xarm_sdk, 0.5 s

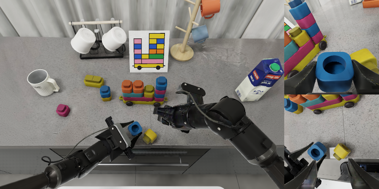R 241 -82 190, 37 38 -84, -6 -90 -44, 46. L 254 25 75, 65 -70 -30, -76 -56 -34, 41. Camera -3 5 697, 55 -1 -84, 0 -100 1
right.set_servo_cartesian([241.5, -82.1, 190.3, -152.7, -18.1, -13.1])
right.set_gripper_position(400)
left.set_servo_cartesian([253.6, 25.5, 74.7, -131.6, -63.2, -98.8])
left.set_gripper_position(355)

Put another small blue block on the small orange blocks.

right.set_servo_cartesian([241.5, -82.1, 190.3, -152.8, -18.0, -13.1])
right.set_gripper_position(405)
left.set_servo_cartesian([261.0, 4.8, 101.2, -106.4, -45.4, -129.4])
left.set_gripper_position(0)
